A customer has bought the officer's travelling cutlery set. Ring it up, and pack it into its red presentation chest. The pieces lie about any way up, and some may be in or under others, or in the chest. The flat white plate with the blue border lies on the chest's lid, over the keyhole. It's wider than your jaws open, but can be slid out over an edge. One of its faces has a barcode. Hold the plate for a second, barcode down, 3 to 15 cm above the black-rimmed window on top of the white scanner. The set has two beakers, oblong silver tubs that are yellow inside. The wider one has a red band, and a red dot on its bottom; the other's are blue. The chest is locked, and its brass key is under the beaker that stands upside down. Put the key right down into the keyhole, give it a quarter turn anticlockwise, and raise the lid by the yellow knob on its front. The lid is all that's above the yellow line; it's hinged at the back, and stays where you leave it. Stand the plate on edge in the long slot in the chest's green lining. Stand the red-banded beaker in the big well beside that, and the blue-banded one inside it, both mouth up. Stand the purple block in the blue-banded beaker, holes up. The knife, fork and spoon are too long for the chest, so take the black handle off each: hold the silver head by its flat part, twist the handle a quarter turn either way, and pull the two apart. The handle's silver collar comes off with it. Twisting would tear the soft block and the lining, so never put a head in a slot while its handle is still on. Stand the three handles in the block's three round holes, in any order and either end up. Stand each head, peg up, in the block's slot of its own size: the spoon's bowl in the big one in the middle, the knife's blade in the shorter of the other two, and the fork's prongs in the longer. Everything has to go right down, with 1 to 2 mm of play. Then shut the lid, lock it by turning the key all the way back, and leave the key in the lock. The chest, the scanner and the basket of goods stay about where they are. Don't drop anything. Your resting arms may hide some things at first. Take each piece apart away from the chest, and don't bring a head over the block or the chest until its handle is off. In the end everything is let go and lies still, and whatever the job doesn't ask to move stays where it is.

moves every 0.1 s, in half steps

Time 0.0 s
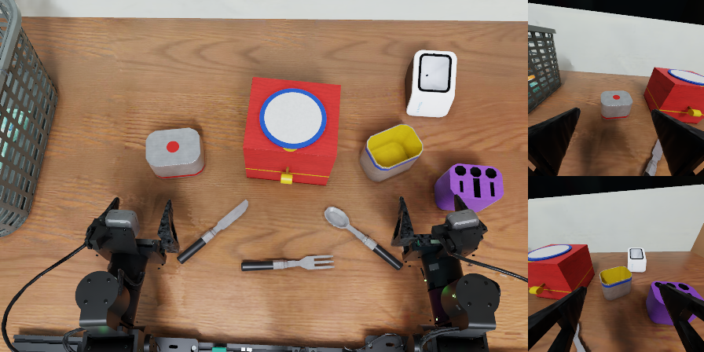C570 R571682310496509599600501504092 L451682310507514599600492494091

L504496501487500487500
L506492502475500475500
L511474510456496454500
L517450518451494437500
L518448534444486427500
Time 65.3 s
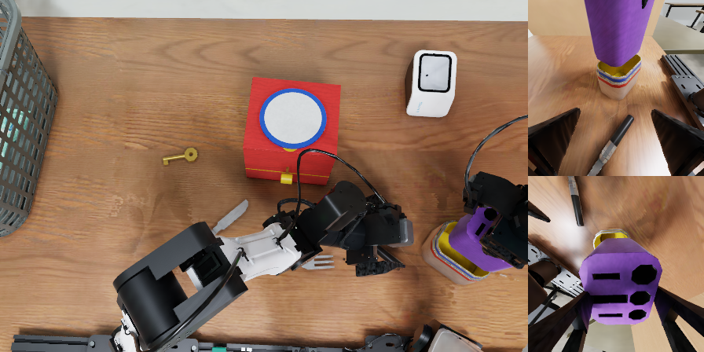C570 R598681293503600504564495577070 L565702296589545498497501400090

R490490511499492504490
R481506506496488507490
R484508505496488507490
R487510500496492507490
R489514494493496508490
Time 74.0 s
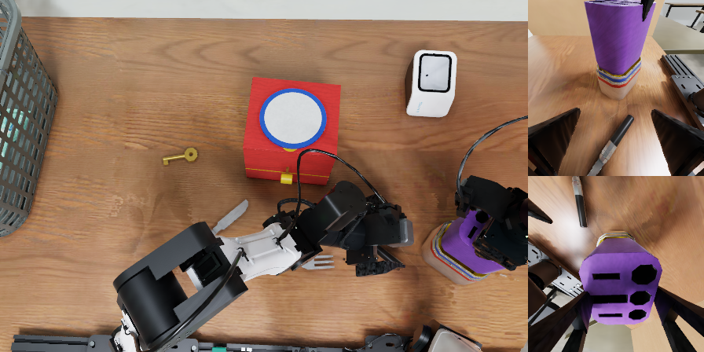C570 R596685292501600501562499579070 L565702296589545498497501400090

R502514507494500504490
R503516505494500504490
R503520505492500506490
R500500500500500500490
R500500500
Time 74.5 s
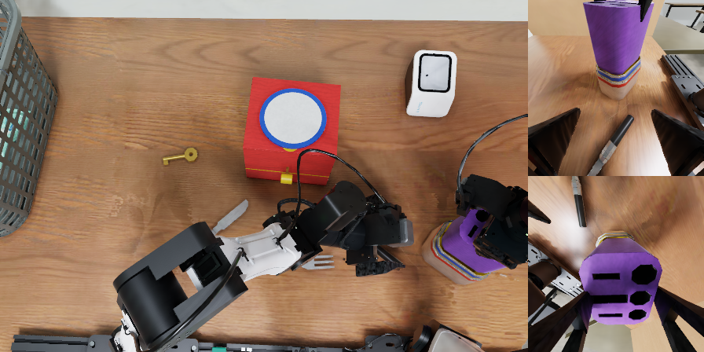C570 R596685292501600501562499579070 L565702296589545498497501400090

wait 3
R500500500
R500498500502500501490
R499498497
R497498497500500500490
R495500496
R497500497
R497500495
R499500496
R499500496
R497502497
R497502497
R497500495
R497502495
R499502496
R497502495
R497502495
R497502497
R499502496
R499502496
R497502495
R497502497
R497502497
R497502495
R499502496
R499502496
R497502497
R497502497
R497502495
R499502496
R497502495
R494502492497500503490
R494502492
R496502492
R496502494
R496502494
R495502496
R495502496
R496502494
R496502494
R496502494
R496502494
R496502494
R495502496
R495502496
R495502496
R495502496
R495502496
R497502497
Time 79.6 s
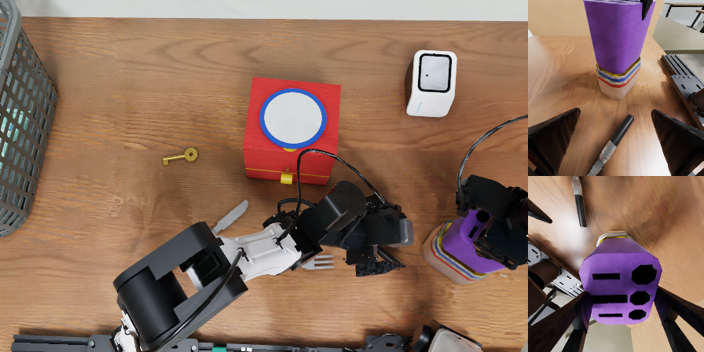C570 R596685292501600501562498579070 L565702296589545498497501400090

hold
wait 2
R497504497497500503490
R497506497
R498508499497500503490
R497510501494500504490
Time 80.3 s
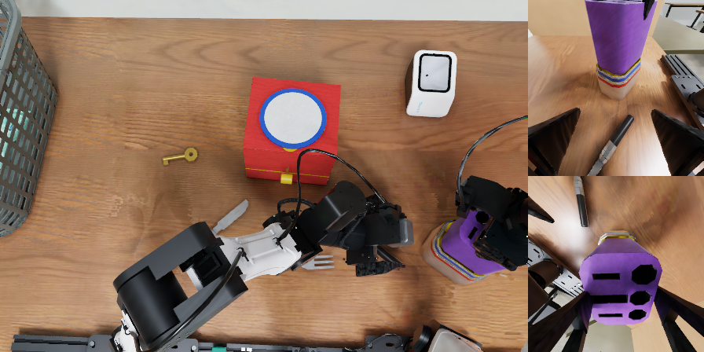C570 R596685292501600501562499579070 L565702296589545498497501400090

R497512501494500504490
R499514502492500504490
R499514502492500506490
R499516502492500506490
R499516502492500506490
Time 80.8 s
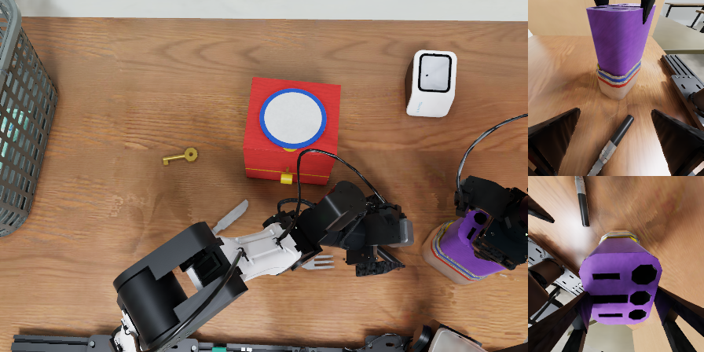C570 R596686292499600498562503579070 L565702296589545498497501400090

R499516502492500506490
R499518502492500506490
R499518502492500506490
R500520500495500503490
R500524500
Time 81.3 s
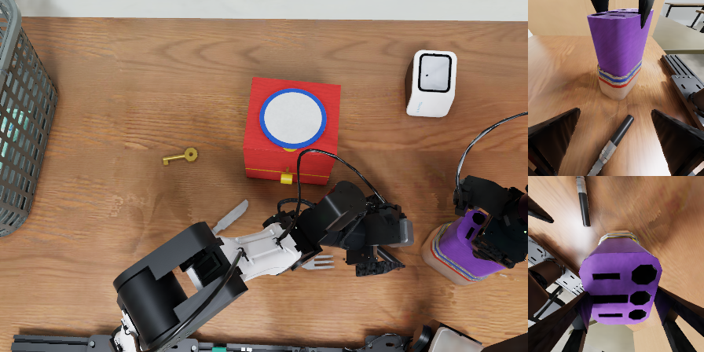C570 R596688292497600495562505579070 L565702296589545498497501400090

R499526497499500502490
R497526497500500500490
R497524497503500499490
R497520497
R499520497504500499490
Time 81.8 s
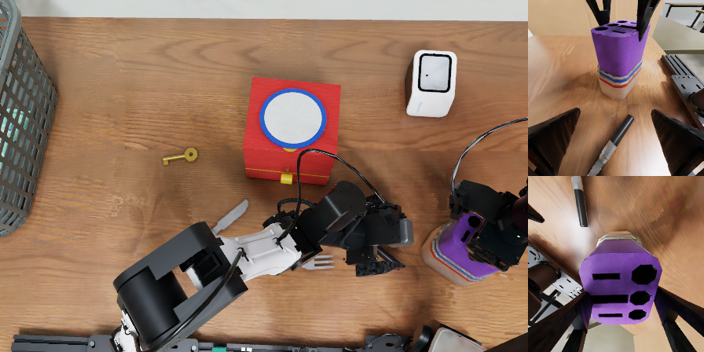C570 R595692292498600497562504579070 L565702296589545498497501400090

R499522497505500497490
R499520497
R498518499
R500520500
R500520500
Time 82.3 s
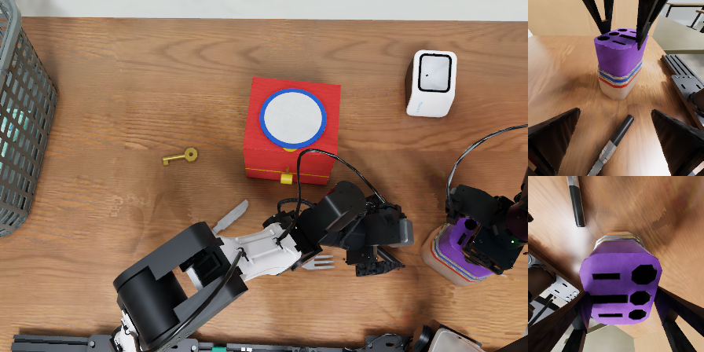C570 R595695291499600498562502579070 L565702296589545498497501400090

R500520500
R500522500
R500520500
R500520500
R500522500
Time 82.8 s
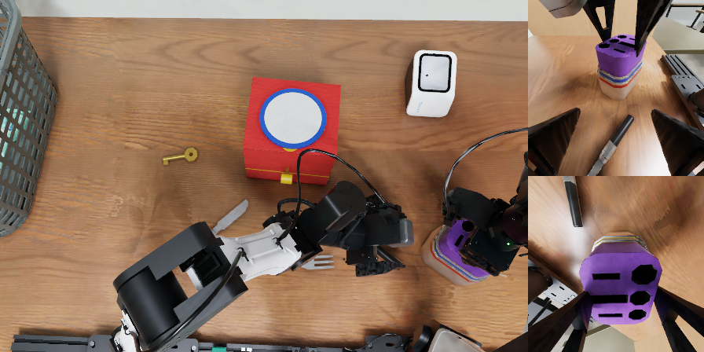C570 R595698291499600499562502579070 L565702296589545498497501400090

R500522500
R500522500
R500524500
R500522500
R500522500
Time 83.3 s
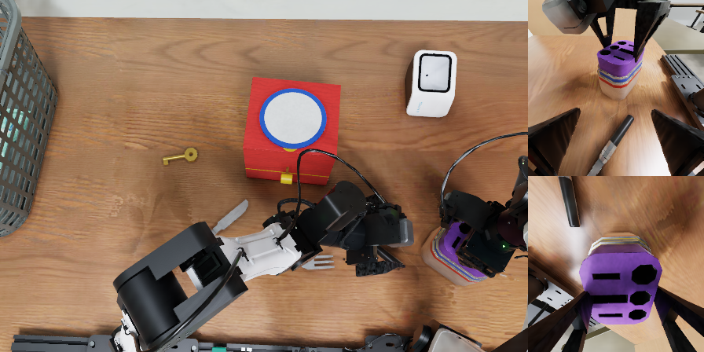C570 R595701291499600499562501579070 L565702296589545498497501400090

R500524500
R500524500
R498526499
R500526500
R499526497
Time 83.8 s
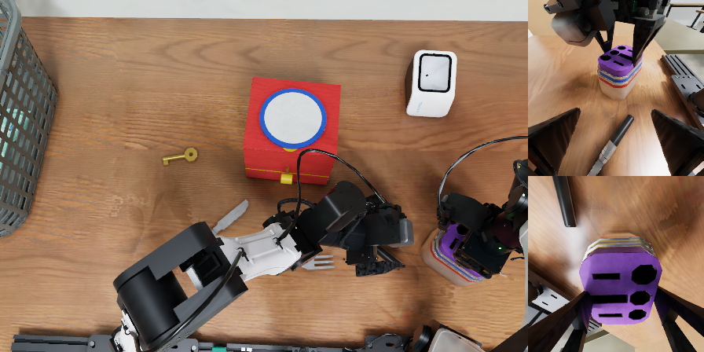C570 R595704291500600500562500579070 L565702296589545498497501400090

R499526497
R500500500500500500490
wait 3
R501502503500500500522
R501502503500500500522
R501500503500500500518
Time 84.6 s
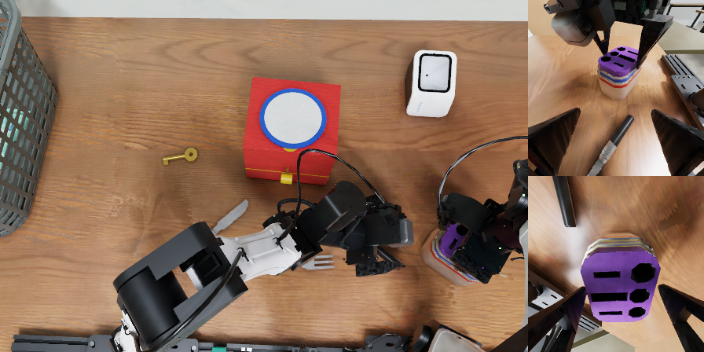C570 R595704291500600500562500579090 L565702296589545498497501400090

R501502503
R501502503
R501502503
R499480502 L478484509496490505500
R499458502 L458468520492480510500
R504428508 L423432540488462517500
R509406516508500496500 L402398560487448519500
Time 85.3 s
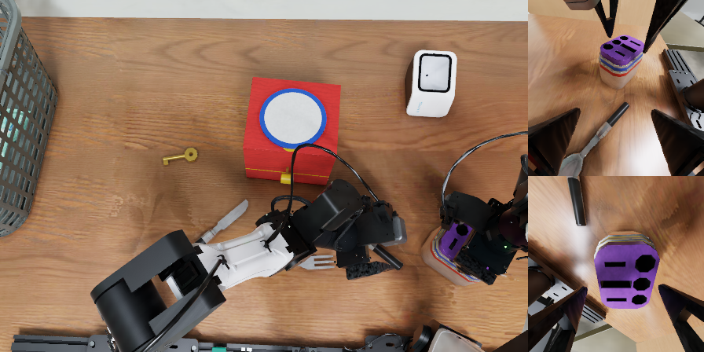C570 R595697290498600497562504579090 L557700296583556501506493400090

R509414518510500495500 L390384581487438519500
R508428515508500494500 L389388592489434521500
R505458510505500497500 L389400600488430523500
R505476510 L384402607490426522500
R506488508 L382412614492424523500
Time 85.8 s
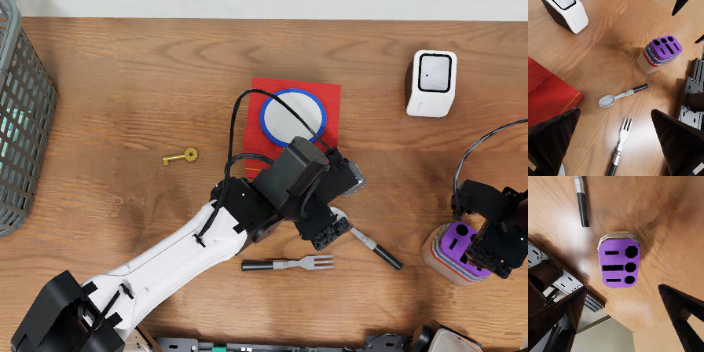C570 R595688291499600499562501579090 L532685310561576521548485414090

R504488508 L380422620492422525500
R504488508 L382434627493424527500
R504490508 L385450635492426529500
R504490508 L392478639490432530476
R504490508 L395492638490436528476
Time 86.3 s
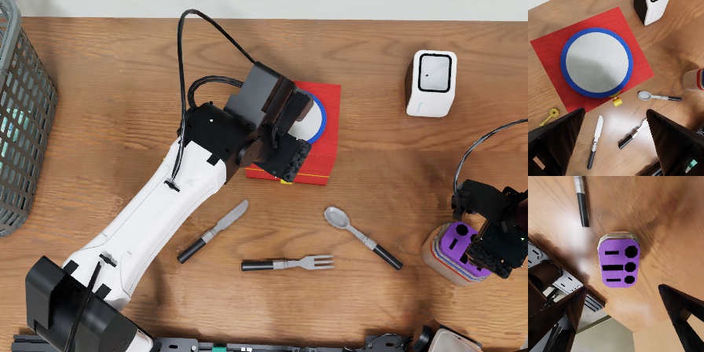C570 R595688291499600499562501579090 L509675333530589533583491446073

R504490508 L414502619494446523460
R504490508 L429508599497456520460
R504490508 L453522564500470513460
R503494505 L468534540501480509466
L478524522503488505480
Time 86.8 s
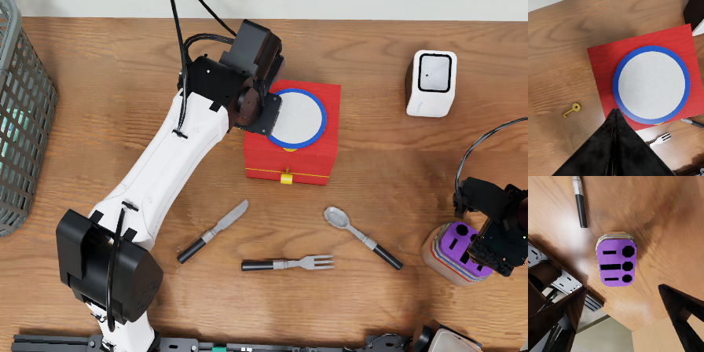C570 R596686292500600501562499579090 L500678348516592535593498464001

L482520511501490504500
L481518506498492506500
L481516506498492506500
L481514506499492504500
L481514506499492504500
L484514505499494504500
L483514507499494504500
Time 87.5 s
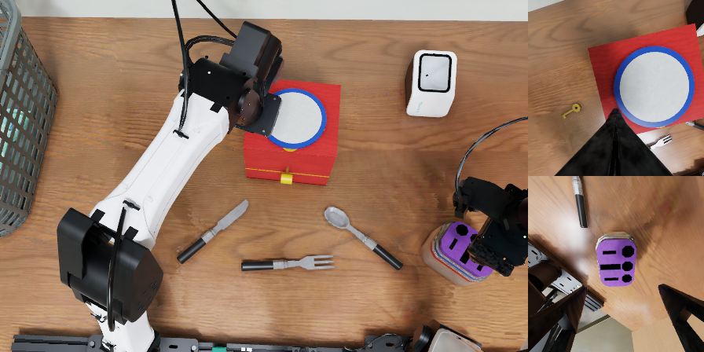C570 R596686292500600501562499579090 L500679348515592536593499464000

L483512507499494504500
L484512505499494504500
L484512505499494504500
L484512505499494504500
L484512505499494504500
L484512505499494504500
L485510506499494504500
L490508505
L495506503
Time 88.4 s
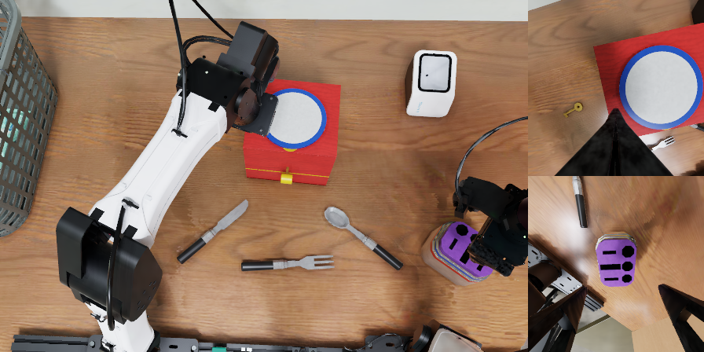C570 R596686292500600501562500579090 L498679349513592536594500466000

L497506501
L497506501
L497506501
L497506501
L497506501
L498504499
L500502500
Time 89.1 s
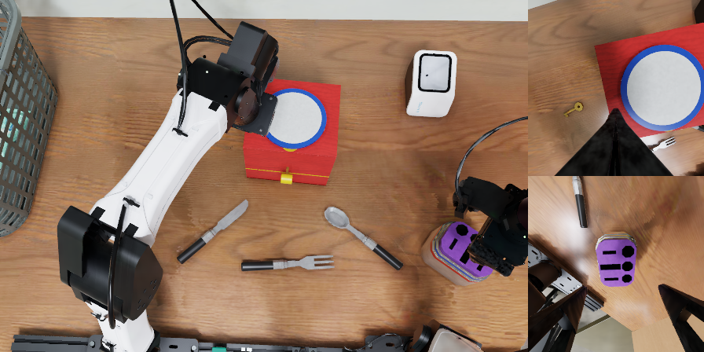C570 R596686292500600501562500579090 L498680349512593536594500467000

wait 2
L505506497
L509508497
L512512496499504502500
L515510494
L512514496
L513514494
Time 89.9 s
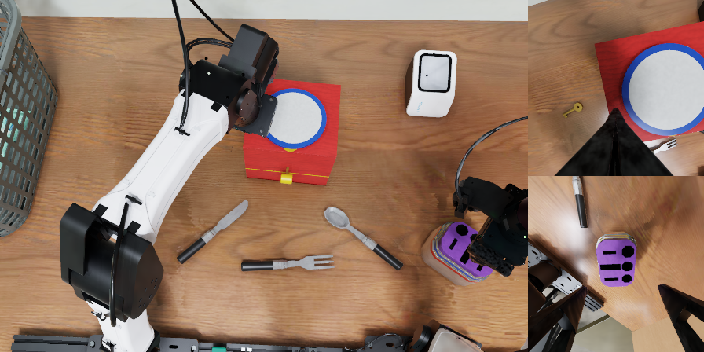C570 R596686292500600501562500579090 L498682350512593536595500468000

L513518494
L513518494
L513512494
L508508494
L503508497501502498500
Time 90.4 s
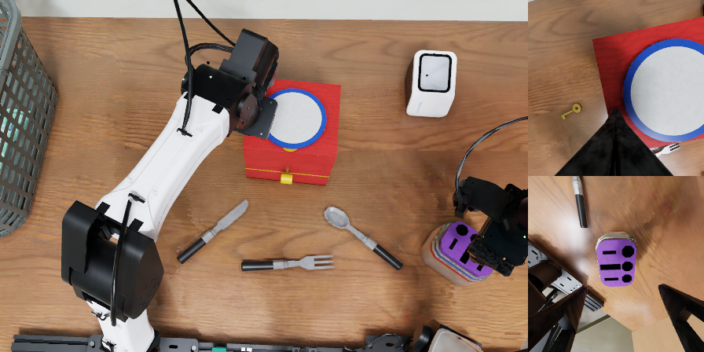C570 R596686292500600501562500579090 L498684350512593536595500468000

L501510498
L500514494
L500500500500500500500
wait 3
L510500501
L521500501
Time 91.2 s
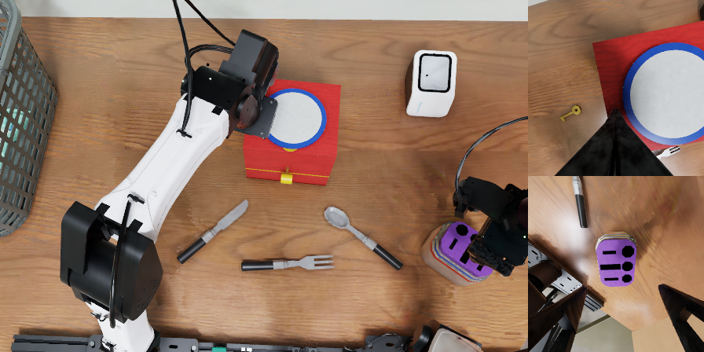C570 R596686292500600501562500579090 L498684350512592537595500468000

L529500501
L535500503
L542500501
L547500499
L547498497
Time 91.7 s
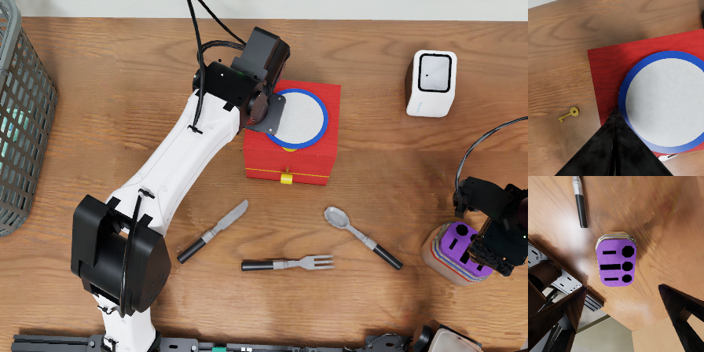C570 R596686292500600501562500579090 L501684352510592538595502470000

L551498494
L553496494
L554498495499504496500
L553498494499504496500
L553500494499504496500
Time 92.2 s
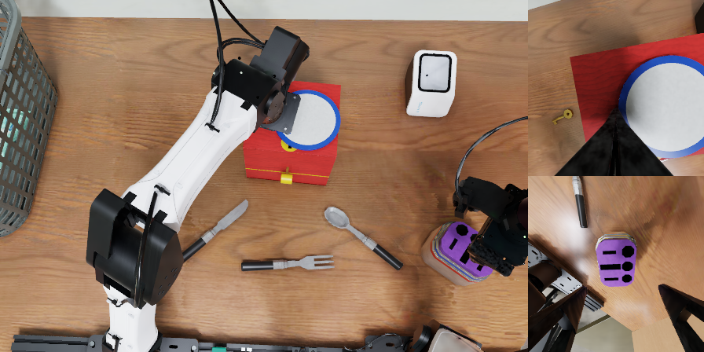C570 R596686292500600501562500579090 L507684353510592538596502471000

L551504494499504496500
L549504493499504496500
L545506492499506497500
L545506492497506497500
L543510491497506497500
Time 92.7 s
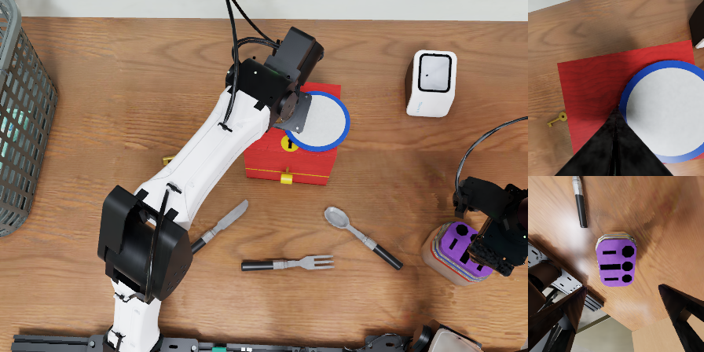C570 R596686292500600501562500579090 L512684353510592539596502471000

L543508491497506497500
L539508490497506497500
L535508489497506497500
L530510487495506496500
L530510487495506496500
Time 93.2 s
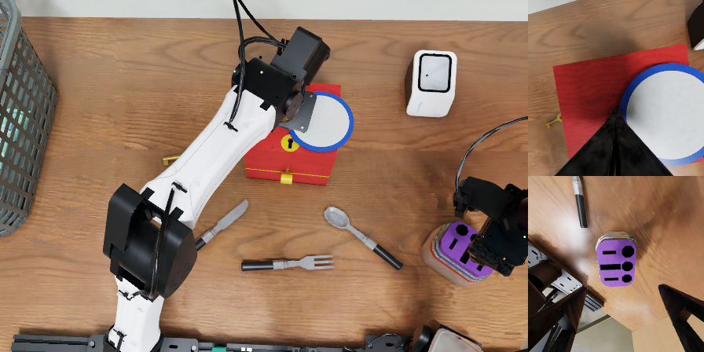C570 R596686292500600501562500579090 L513684354509591540596503471000

L530510487495506496500
L500500500500500500500
hold
L503500497
L508500496
L508500496
L508500496
L508500496
L508500496
L506500496
L505500497
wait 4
L511500497
L520500498
L524500498
L524502498
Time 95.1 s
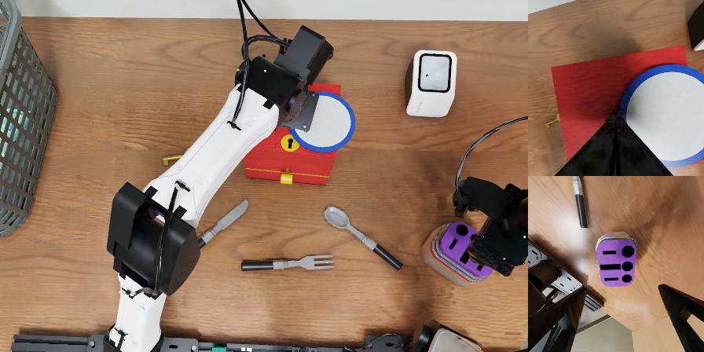C570 R596686292500600501562500579090 L514684354509591539596503472000

L525502496
L527502494
L531504496
L532506494
L525504494
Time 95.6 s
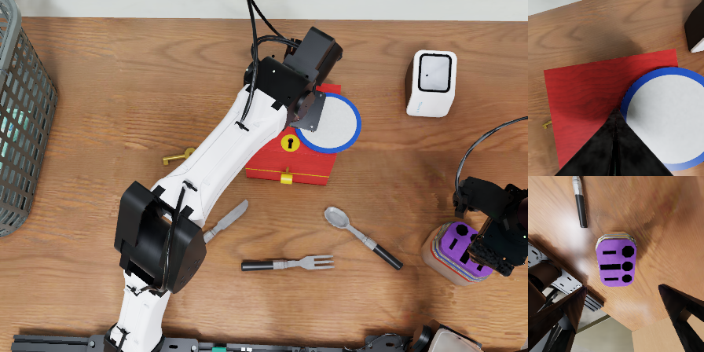C570 R596686292500600501562500579090 L517684354508591540596503472000

L519506494
L517506493
L515506492
L500500500500500500500
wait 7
L494476500
L485452499
L458440501501504503534
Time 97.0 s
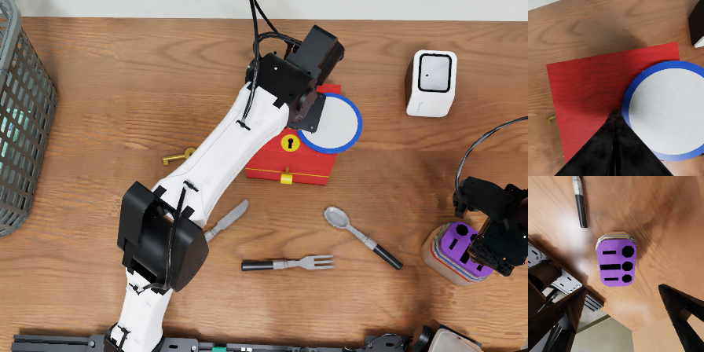C570 R596686292500600501562500579090 L516683352506593537596505472006

L436434502503510503534
L388448494500520513540
L358446490501528515524
L344466480494544523513
L348492474486556529500
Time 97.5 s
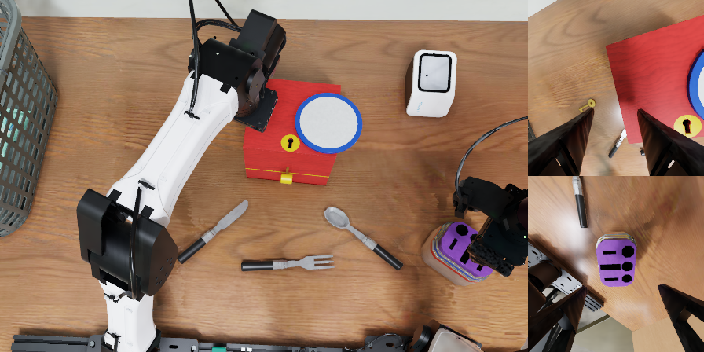C570 R596686292500600501562500579090 L491681351498595530591514462056

L358530476476570534500
L367556476469580536500
L379572483464590539500
L388586488459596541500
L432610494452596537500
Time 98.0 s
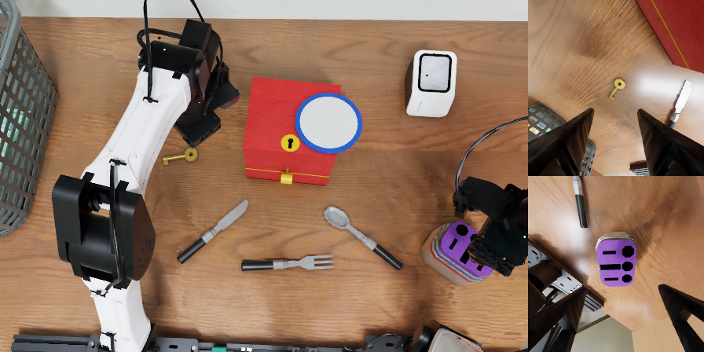C570 R596686292500600501562500579090 L466695348484598510561518422056

L467624497447592533500
L499600504457574521500
L515564513472558514500
L517514518490538505500
L511490516499524502500
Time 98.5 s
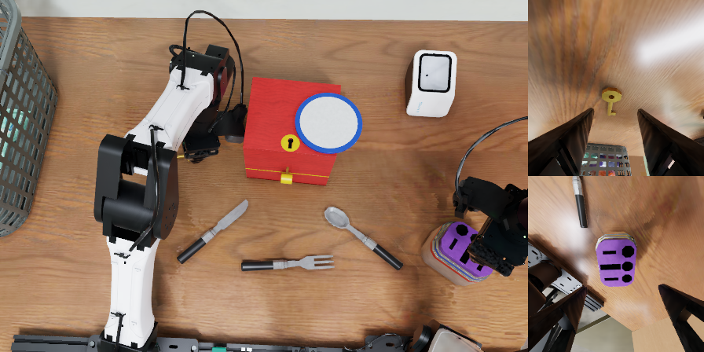C570 R596686292500600501562500579090 L465715347473596492527499404056

L502484513504514499500
L501486511504508499500
L501486509504506499500
L501486509504506499500
L501486509504504499500
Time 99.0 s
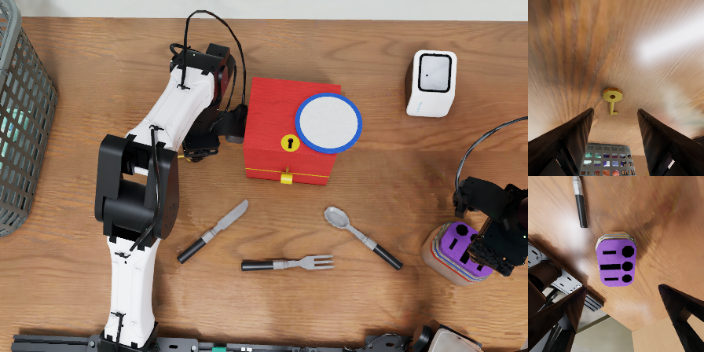C570 R596686292500600501562500579090 L465715348473596492524498403056

L499486508504504499500
L501486509504504499500
L501486509504504499500
L501486509504504499500
L501486509504504499500
L501486509504504499500
L499488508504504499500
L500490506
L501490504
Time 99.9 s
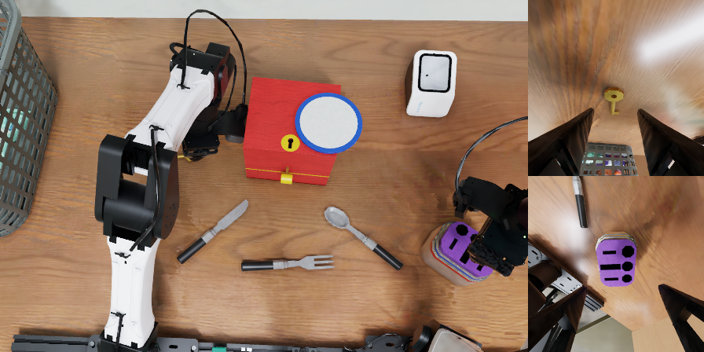C570 R596686292500600501562500579090 L465714348473596493522499402056

L501490504
L501490504
L501490504
L501490504
L501490504
L501490504
L501490504
L501490504
L501492504
L501492504
L487506494500502500500
L476522484497502501500
L474532477496504501500
L476530477496506501500
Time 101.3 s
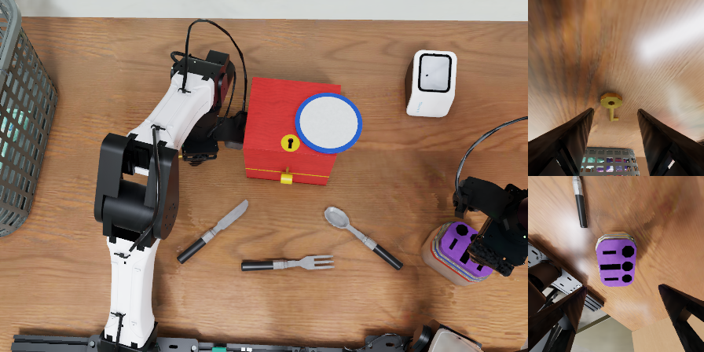C570 R596686292500600501562500579090 L464719347472596493519498402056

L477528486
L477530486498502499500
L482518485
L482518485
L483522488
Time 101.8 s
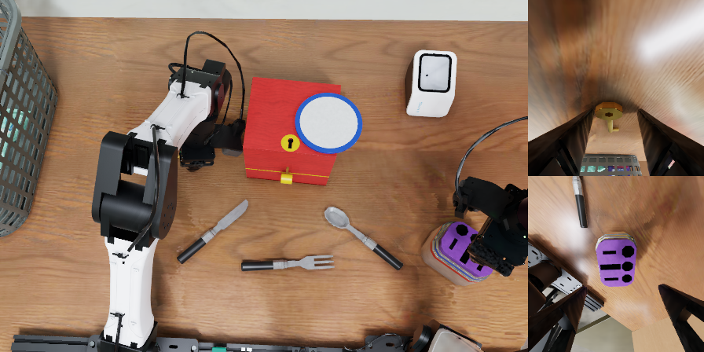C570 R596686292500600501562500579090 L462724347473596494516498401056

L483524488
L494510498498498499500
L505500510503500497500
L505500510
L504500508
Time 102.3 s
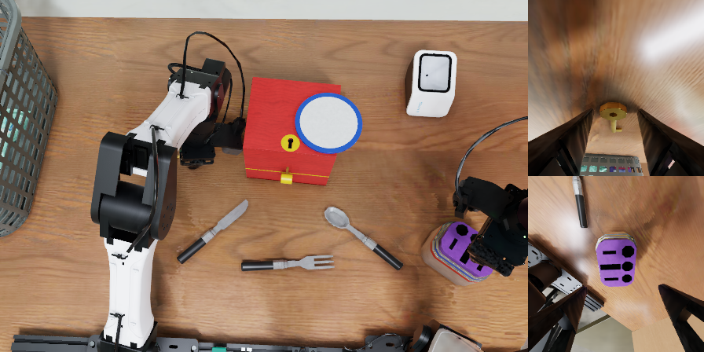C570 R596686292500600501562500579090 L463724348473596496516501401056

hold
hold
hold
hold
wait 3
L500502500498500499460
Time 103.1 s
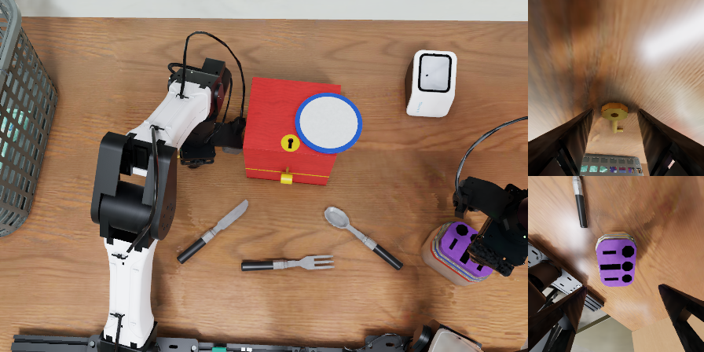C570 R596686292500600501562500579090 L463724348473596497516501401046

L500502500498500499460
L500502500500500500464
L500502500500500500471
L499502497498500499471
L499502497498500499471
R477492520506494515500 L499476497
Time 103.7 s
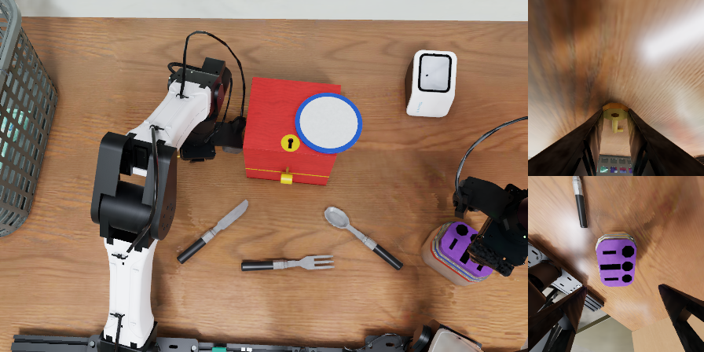C570 R595686292499600501562500579090 L463724348473596497516501401030

R453486539512488527500 L499450497
R415472571523476550500 L486414510501498484490
R385462592530468567500 L475388525506496468490
R364456604535464579500 L491356527511498441490
R354450609537462584500 L518334523516500421490
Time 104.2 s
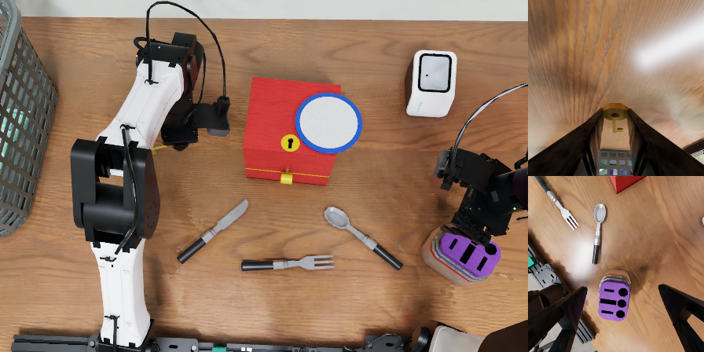C570 R579682307466594510548508587090 L458708350489599494519496402030

R350444608538462589500 L573336503515508404490
R350438608542462590500 L614348488516514396490
R359436605540464587500 L638360472513518391490
R366434598539466585500 L646358467510518387490
R391440580533474572500 L648356467511518386490
